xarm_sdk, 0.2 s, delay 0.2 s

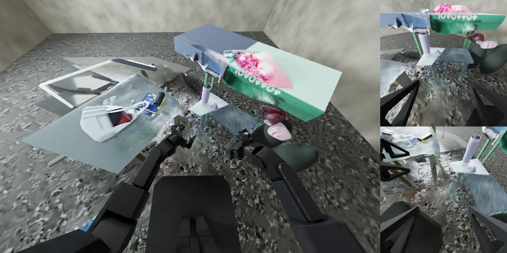R 422 -194 274, 65 41 -64, 53 -85 0, 99. L 502 26 239, 71 -62 -34, -66 -75 0, 99. Base. Camera 218 26 790, 50 -2 -87, -1 -100 1
right.set_servo_cartesian([421.9, -194.5, 273.7, 179.9, -50.2, 32.1])
right.set_gripper_position(842)
left.set_servo_cartesian([502.2, 25.8, 239.4, 179.8, -70.2, -41.2])
left.set_gripper_position(843)
base.move(0.0, 0.0, 0.0)

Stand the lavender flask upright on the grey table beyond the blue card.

right.set_servo_cartesian([422.0, -194.6, 273.6, 179.9, -50.2, 32.0])
left.set_servo_cartesian([502.2, 26.0, 239.5, 179.8, -70.2, -41.1])
base.move(19.9, -1.3, -0.3)
